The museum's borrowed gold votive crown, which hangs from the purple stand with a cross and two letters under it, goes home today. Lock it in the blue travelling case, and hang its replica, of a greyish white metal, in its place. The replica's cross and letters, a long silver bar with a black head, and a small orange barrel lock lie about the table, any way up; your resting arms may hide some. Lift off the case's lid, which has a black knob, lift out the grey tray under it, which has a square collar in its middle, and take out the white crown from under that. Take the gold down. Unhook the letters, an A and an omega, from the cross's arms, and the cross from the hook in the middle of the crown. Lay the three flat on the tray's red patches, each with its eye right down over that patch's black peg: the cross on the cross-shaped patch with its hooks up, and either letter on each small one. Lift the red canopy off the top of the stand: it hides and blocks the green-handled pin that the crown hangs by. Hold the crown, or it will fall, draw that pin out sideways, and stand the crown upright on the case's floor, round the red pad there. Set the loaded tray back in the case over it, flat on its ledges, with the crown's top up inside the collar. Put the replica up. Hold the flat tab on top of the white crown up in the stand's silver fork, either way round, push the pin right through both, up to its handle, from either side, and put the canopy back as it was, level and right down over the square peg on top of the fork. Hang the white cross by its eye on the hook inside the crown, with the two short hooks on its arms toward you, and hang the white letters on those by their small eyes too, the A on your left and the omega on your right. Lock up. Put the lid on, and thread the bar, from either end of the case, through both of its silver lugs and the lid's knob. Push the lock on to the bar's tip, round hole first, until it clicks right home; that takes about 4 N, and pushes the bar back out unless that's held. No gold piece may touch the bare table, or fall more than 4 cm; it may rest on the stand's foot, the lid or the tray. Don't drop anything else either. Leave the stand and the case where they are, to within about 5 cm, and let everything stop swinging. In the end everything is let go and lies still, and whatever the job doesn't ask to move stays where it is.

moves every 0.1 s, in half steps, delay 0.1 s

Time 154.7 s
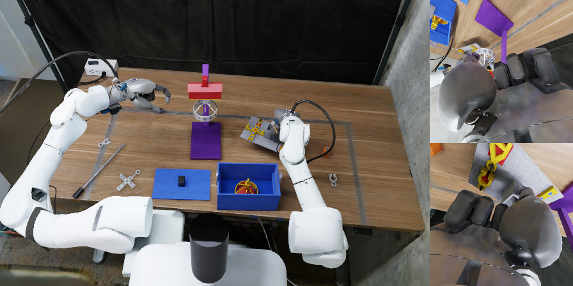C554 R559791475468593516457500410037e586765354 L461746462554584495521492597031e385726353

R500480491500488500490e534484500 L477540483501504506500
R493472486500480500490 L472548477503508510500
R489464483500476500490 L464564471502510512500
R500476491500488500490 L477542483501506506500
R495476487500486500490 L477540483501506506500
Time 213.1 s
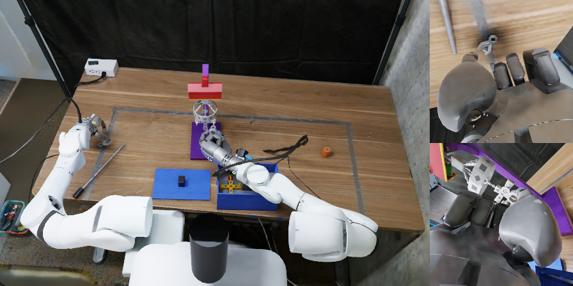C554 R503786468499520598599510499026e603755355 L393815484518598511450500587037e392739355

R502500512
R502500512
R502500512
R502502512
R502504512
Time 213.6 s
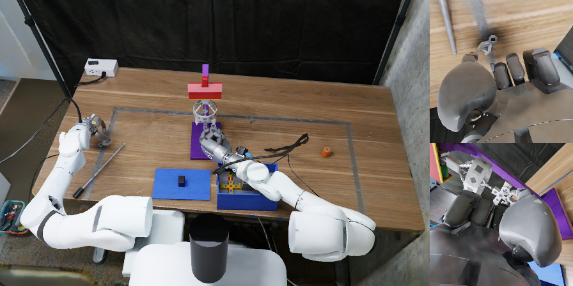C554 R503787471499520598599510499026e602755356 L393815484518598511450500587037e392739355

R503504510
R502502508
R501504506
R498504505503500501490
R497504504504502500490
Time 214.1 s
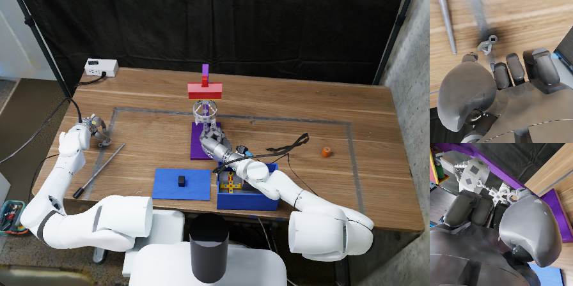C554 R503788473499520598599510499026e601756357 L393815484518598511450500587038e392739355

R496506502
R496506502504500500490
R496506502
R496510502504500500490
R494508501
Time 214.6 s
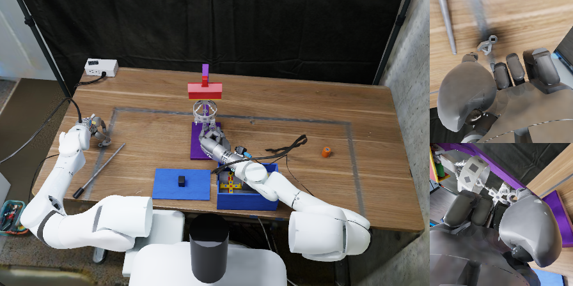C554 R502788474500516599599510499026e599757358 L393815484518598511450500587038e392739355

R498508501e500496509
R502506499e504494507
hold
R503502501
R504502500
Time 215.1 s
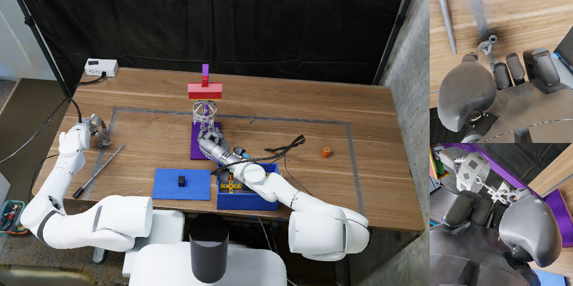C554 R501789474499515599599511499026e599757359 L393815484518598511450500587038e392739355

R503502501
hold
hold
hold
R500500500500502500517
R500500500500500500517
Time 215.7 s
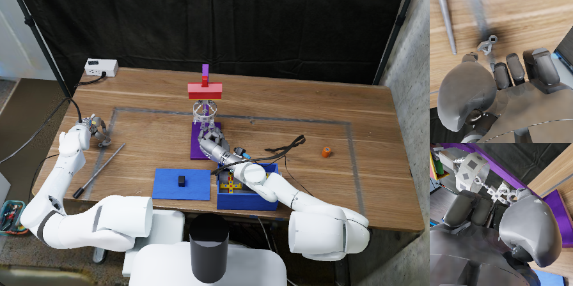C554 R502789474500515599599510498026e599756359 L393815484518598511450500587038e392739355

R497500499500500500515
hold
hold
hold
hold
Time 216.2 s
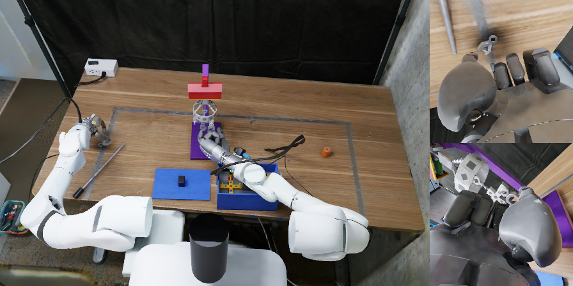C554 R502789474500515599599510498037e599756358 L393815484518598511450500587038e392739355

R500498487
R499496476
R500484462
R501472454
R500476470
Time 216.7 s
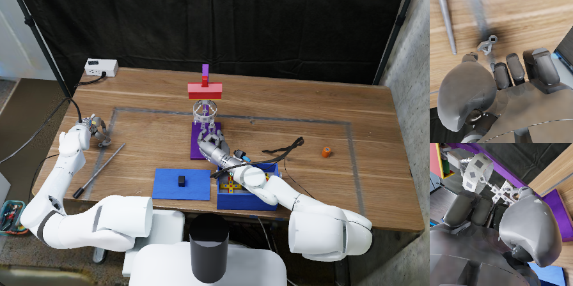C554 R501787469501515599599510498037e601756356 L393815484518598511450500587038e392739355

R500488491
R505500502
R504500500
R504500500
hold
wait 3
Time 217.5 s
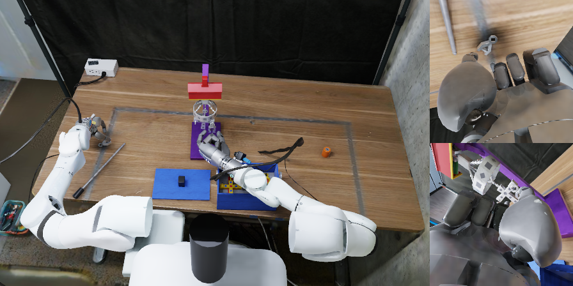C554 R501785466500515599599510498037e603755355 L393815484518598511450500587038e392739355

hold
L500504500500498500500
L499510498
L499514498500496500500
L498516496500494500500
L498514496499494498500
L500514496497496499500
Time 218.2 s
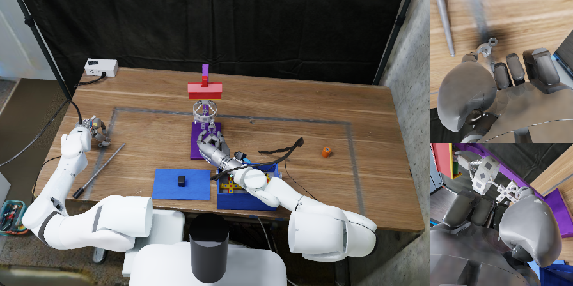C554 R501785466500515599599510498037e603755355 L392817484518598512448499585038e393740355

L498516496
L498516496500496500500
L499514498
L501516497
L501516497
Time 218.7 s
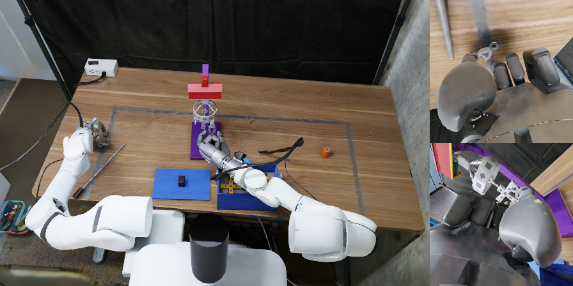C554 R501785466500515599599510498037e603755355 L392821483518598512445500584038e394742355

L500512500
L500510500
L500508500
L502508499
L500508500
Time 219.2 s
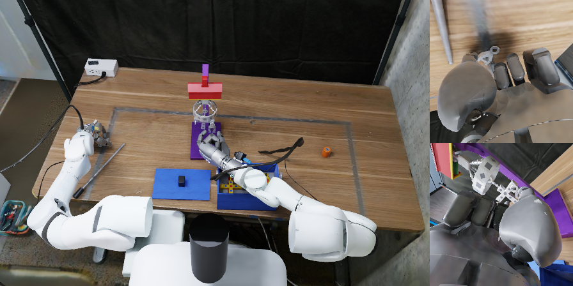C554 R501785466500515599599510498037e603755355 L392823483518598512445500584038e394743356

L500508500
L500508500
L500500500
L500500500
hold
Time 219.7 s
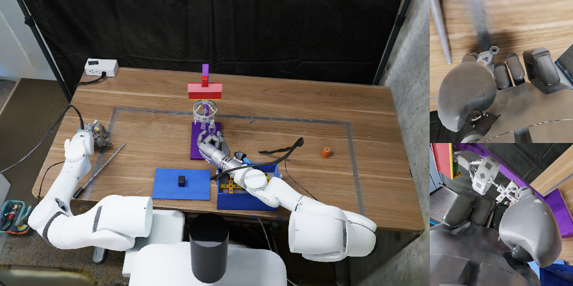C554 R501785466500515599599510498037e603755355 L392824484518598512445500584038e395743356

hold
L499502498500500500461
L499502498500500500461
L500500500500500500476
L500500500500500500476
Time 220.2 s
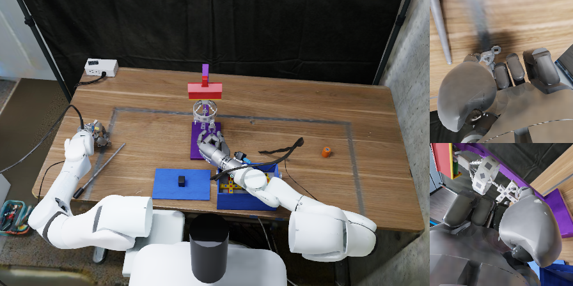C554 R501785466500515599599510498037e603755355 L392824484518598512445500584027e395743356

L500500500500500500476
L499484498
L500466500
L499452503
L499448503
L499468503
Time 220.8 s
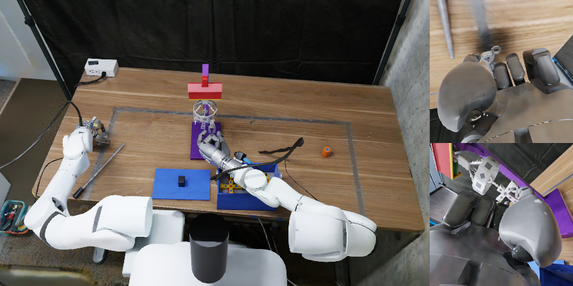C554 R501785466500515599599510498037e603755355 L392818483518598511445500584027e393741355

L499486503
hold
hold
R525502500486502503508 L519492497506510511490
R551504502469506505508 L537486496511522521490
R568496505469508505500 L549488490512526523490
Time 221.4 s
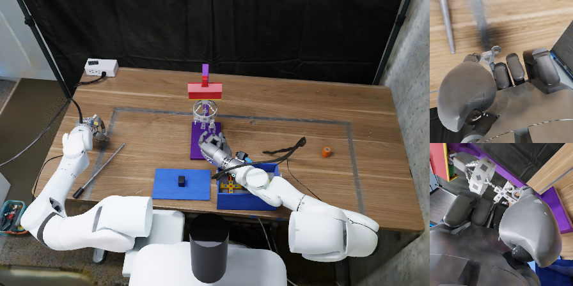C554 R505787466502523597599511496042e605754354 L393814484513598514449494586027e392740353

R568488505473508505500 L549494485510524519490
R556492504480508504500 L540498486507518514490
R558496503481508503500 L536496488506518515490
R564502502480508504500 L539492488507518517490
R575506505478510505500 L544490488508518516490
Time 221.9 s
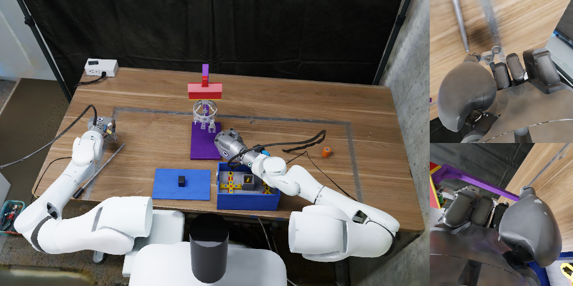C554 R521787466507545589598514485044e615745352 L403811482500598521467480592027e389737349

R574506504480510504500 L545492487508518516490
R574508504480510504500 L544494486508518516490
R573510502480510504500 L544492486508518516490
R549506503488506502500 L530496489505512509490
R552508504489508501500 L530496489505512509490
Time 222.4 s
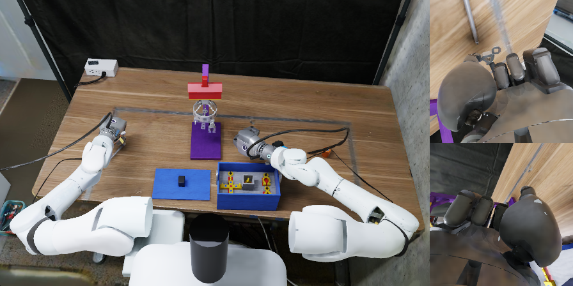C554 R538790466512562578596514475044e622736350 L413809479491595529485470594027e388735347

R562514501484510504500 L534492491507516514490
R577516504481512503500 L545490487507518517490
R553510506488508502500 L531494490503512510490
R553506506489508501500 L533494489505512509490
R564508505487510505500 L536490490507516514490
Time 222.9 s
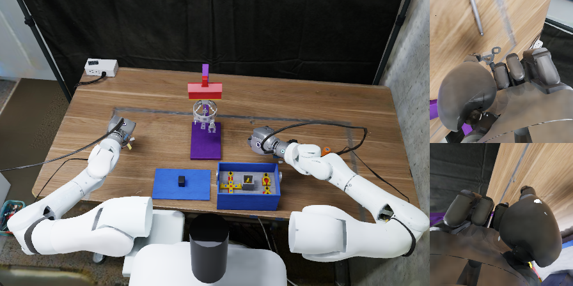C554 R551793466515572568593513466044e626730348 L420806477484592535499464593027e387733346

R581510507484512504500 L547490486508518516490
R556506507489508501500 L533494489505512509490
R554506508489508501500e502496495 L533496489505512509490
R564508505487510505500e502496492 L537490489507514514490e502508492
R581510507485514506500 L547488486508518516490e503510489
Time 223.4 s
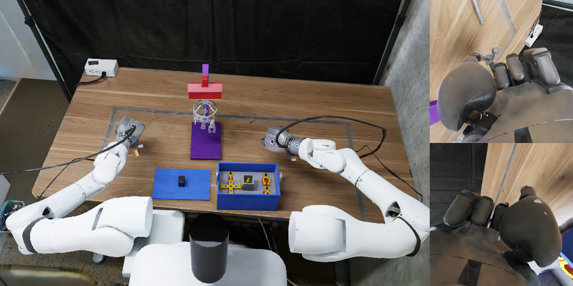C554 R566796466517580557590511458044e628725347 L428804475478587544515459590027e386732346

R555508505490510503500 L533494489505512509490
R555508505490508503500 L529492491505512509490
R563510503487510505500 L537488489507514512490
R583512508486514503500 L546490485507518514490
R555504509492510502500e496508502 L533494489505512509490
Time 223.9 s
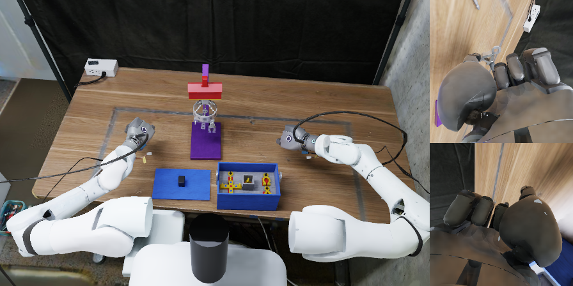C554 R581799466518587546585509448044e629723347 L437801473474582552531456584027e387733344

R554506508490510503500e495514503 L532492492506512511490
R561512504486512507500 L538488491507516514490e504508495
R580516505484516508500 L547488486507518514490e503508494
R552506509491512505500 L529492491505510509490
R548508506491510505500 L529490491505512509490
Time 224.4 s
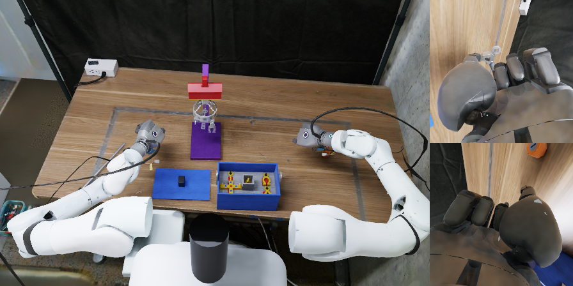C554 R596802467519592534579506439044e628724349 L445799470472575559546456577027e387734344

R556514502486512507500 L537490489507516512490
R577516504483516507500 L546486489510518515490
R551508507489512506500 L532492492506512511490
R549510508489512508500 L534492491506512511490
R556520504483514511500 L540486490508516516490e504506498
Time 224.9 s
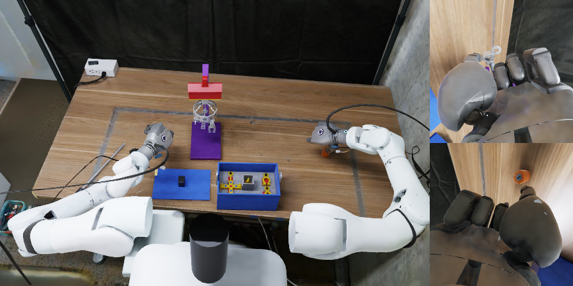C554 R610805467516596521573503432044e627724354 L453797468472569567559458569027e387734345

R568520505482518509500 L544486488507518514490
R538506507491510505500 L548482488509522518490
R511500508 L555480489512526523490
R496500505 L563480487513528525490
L561480488515528524490
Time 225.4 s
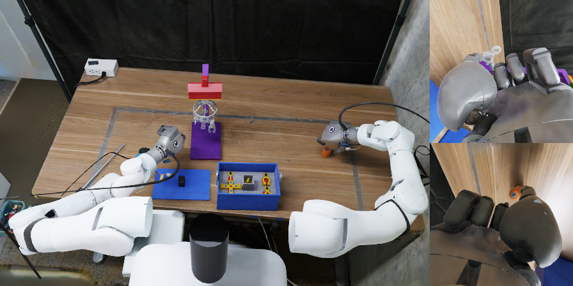C554 R619808467513598512567500426044e624724362 L464794465474558577578465552027e387734346

L558480490514528522490e505506509
L555482489512528523490
L550480492513526525490
L549478494515528524490
L545482494515528524490
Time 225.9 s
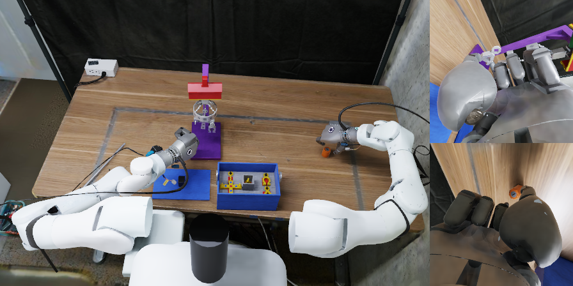C554 R619808467513598512567500426044e624724362 L477790462483543589594479528027e388734349

L538484496513528525490
L532488497513526525490
L528486501515526524490e503498514
L519492510509520518490
L510494519505512509490
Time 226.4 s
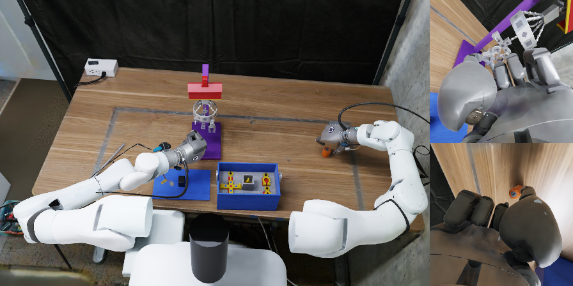C554 R618808467513598512567500426044e624724362 L485789461497530595600499503027e388733354

L502492521505506504490
L499498516
L501500515
L499500516
L500500518
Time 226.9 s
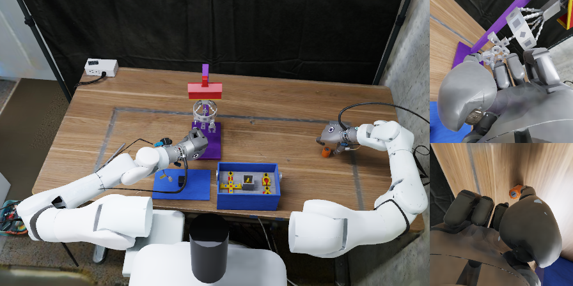C554 R619808467513598512567500426044e624724362 L486788465500528596600502499027e389734356

L499500514
L500500509
L500498504
hold
hold
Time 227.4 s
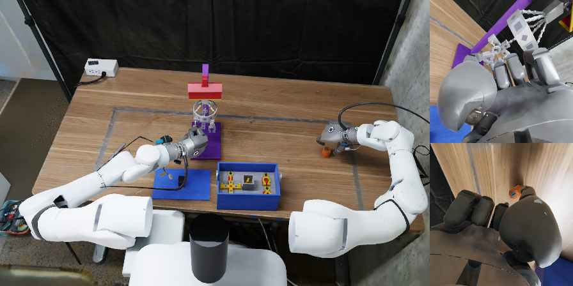C554 R619808467513598512567500426044e624724362 L486788467500528596600502499027e390735357

hold
L497500504498504501490
L497502506498508501490
L493500513
L493498517500502500490
L499498514
L500500513
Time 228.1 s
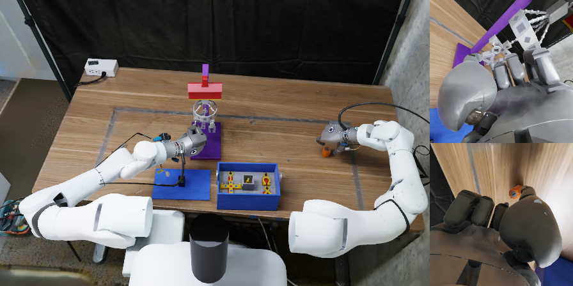C554 R619808467513598512567500426044e624724362 L485788468504529596600502495027e390735358

L501502511
L499504512
L499504512
L499504512
L500504509
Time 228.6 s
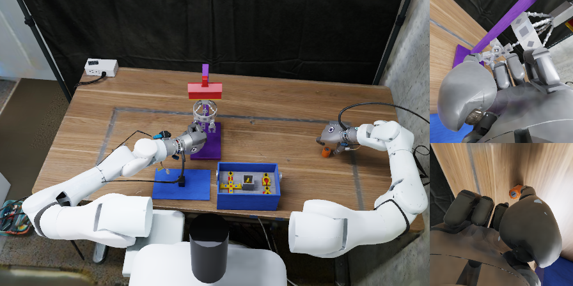C554 R619808467513598512567500426044e624724362 L485789471504529596600502495027e391736359

L500504509
L499506507
L501506506
L503504505503500501490
L506502503504500500490
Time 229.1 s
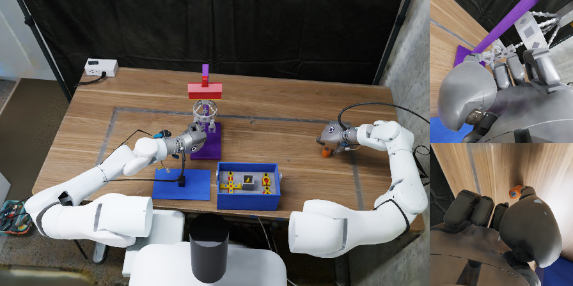C554 R619808467513598512567500426044e624724362 L485790473504529596600502495027e392738360

L505504502504500500490
L505506502504500500490
L505508502504500500490
L507506501504500500490
L504504500
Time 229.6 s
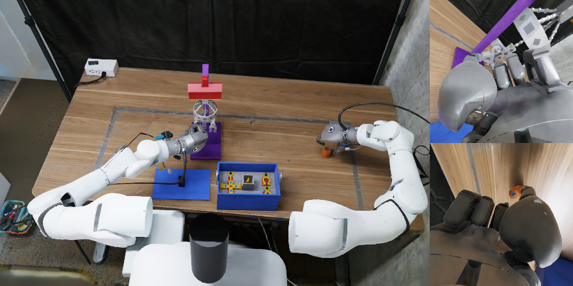C554 R619808467513598512567500426044e624724362 L487791474504525597600503495027e393739360

hold
hold
hold
L500502500499500498515
L500502500499500498515
L500502500500500500514
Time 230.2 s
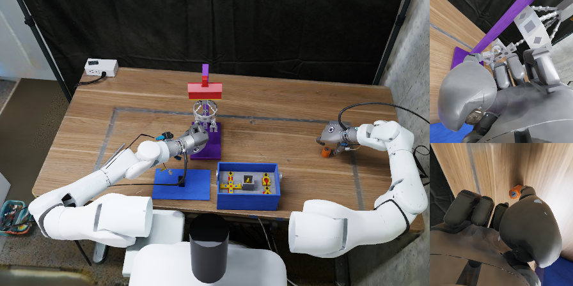C554 R619808467513598512567500426044e624724362 L487791474504524597600502495031e394740360

hold
hold
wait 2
L500496487
L499494476
L498492471
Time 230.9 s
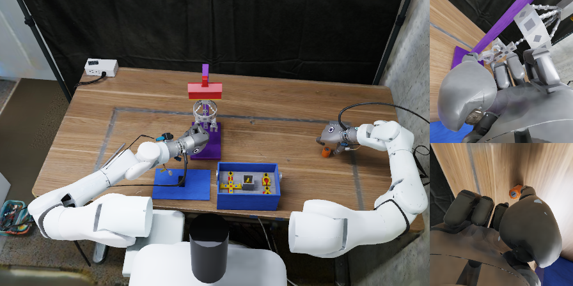C554 R619808467513598512567500426044e624724362 L487791472504524597600502495036e393739359

L499492476
L500492479
L500492482
L501492484
L500492487
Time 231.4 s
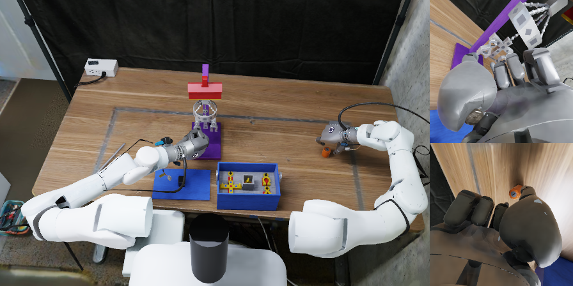C554 R619808467513598512567500426044e624724362 L487790467504525597600503495036e391737357

L500492487
L499492489
L499496494
hold
hold
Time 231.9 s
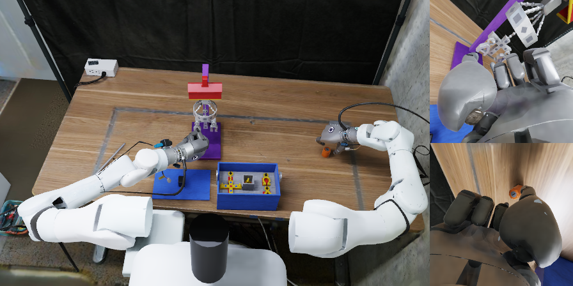C554 R619808467513598512567500426044e624724362 L487789464504525597600502495036e389735355

L500496500
L498496501
hold
hold
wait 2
L497504495490492490513
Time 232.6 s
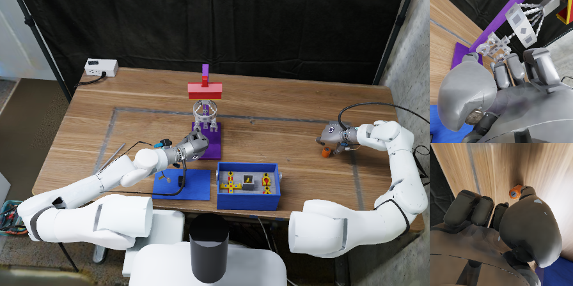C554 R619808467513598512567500426044e624724362 L486789465504524597600503495036e389735355

L493508488480484479513
L492510484476480476507
L490510481476482476500
L489510479476482476500
L485512481476482476500
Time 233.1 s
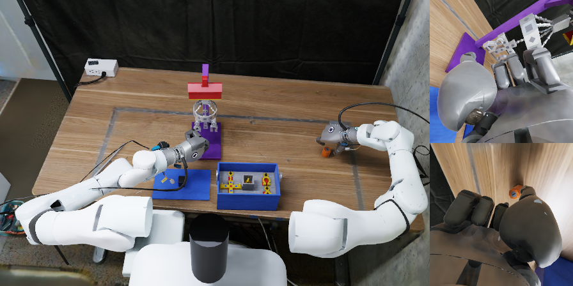C554 R619808467513598512567500426045e624724362 L485791461497542591598484511048e389735353

L484512479474482477500
L483514477474480477500
L484512479476480476500e498504474
L485514476476482476500e498506471
L483514477476482476500
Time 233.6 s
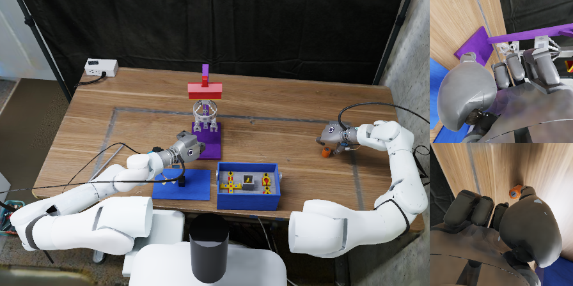C554 R619808467513598512567500426045e624724362 L481794456494563578589469532048e387734348

L482514475476480476500
L482516475474480477500
L483516473474482477500
L482514475476482476500
L481516476476482476500e501504468
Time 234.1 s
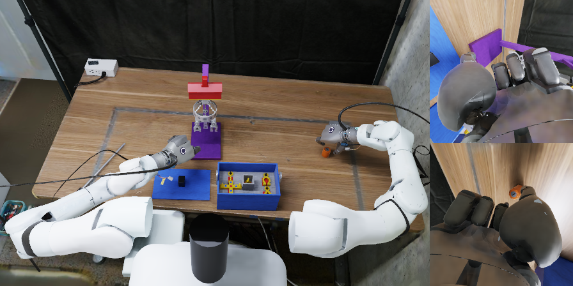C554 R619808467513598512567500426045e624724362 L478797450498579561574460555048e386733342

L480516475474482477500e502506465
L478516475474480477500
L479516477475480479500
L481518476474480477500
L481516476474480477500
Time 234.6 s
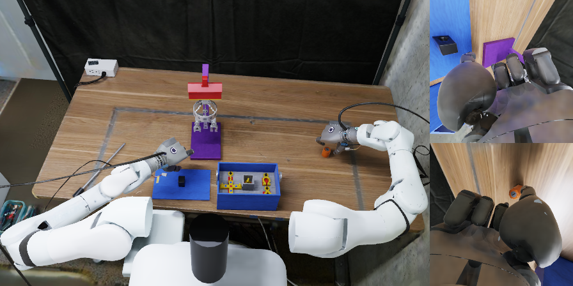C554 R619808467513598512567500426045e624724362 L474801444508591542554461574048e386733335

L480516479476480476500
L481516481476480476500
L481518481474480477500
L483516480474482477500
L483516482474482477500
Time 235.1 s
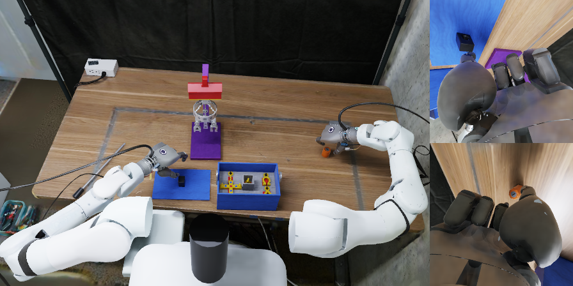C554 R619808467513598512567500426045e624724362 L470804438523595523532470590048e387734329

L484516483474480477500
L485514485477482478500
L490508490486488487500
L489508492486488487500
L493508490482486483500
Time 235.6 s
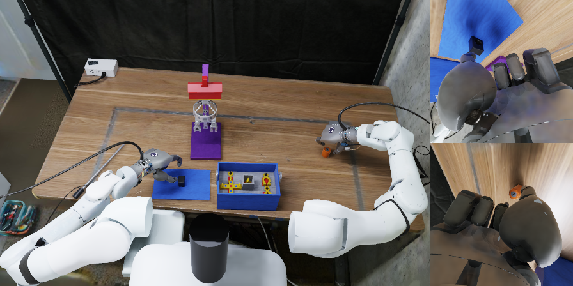C554 R619808467513598512567500426045e624724362 L468806435537592510515484597048e389736324

L491510491484488486500
L492510493483486484500
L494512492477482478500
L494510497486488487500
L494504501496496497500
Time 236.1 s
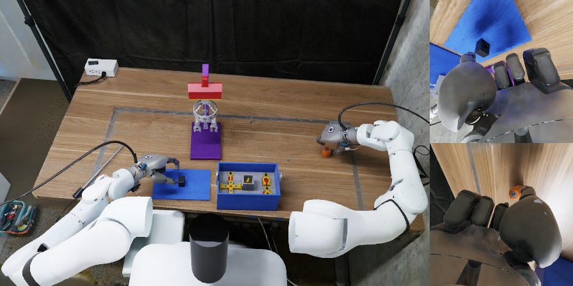C554 R619808467513598512567500426045e624724362 L467808432551586500502499600048e391738321

hold
hold
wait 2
L507516501
L514528501
L523538501
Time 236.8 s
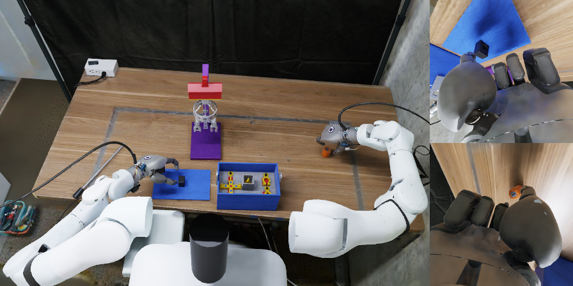C554 R619808467513598512567500426045e624724362 L467810433551586500501500600048e391740322

L528540501
L524534499
L520528499
L510514502499500498460
L505506502499500498460
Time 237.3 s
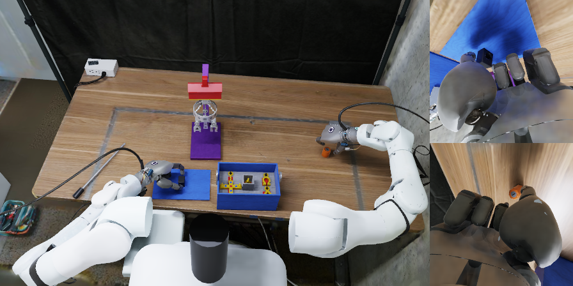C554 R619808467513598512567500426045e624724362 L472818432551586500501500600038e394744324

L501500502500500500474
L502500499500502500474
L502500499500502500474
L502484499
L502470499
